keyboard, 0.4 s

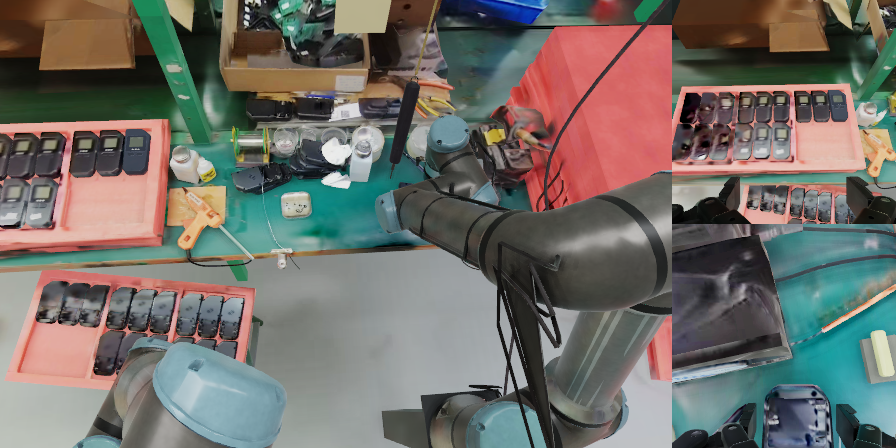R 304 1017 499, 17 98 6, -7 7 -100, 67. L -561 554 258, -6 88 47, 100 3 8, 87. Camera 1035, 5 92 38, 100 -5 0

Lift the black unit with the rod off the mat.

R> f1 x40
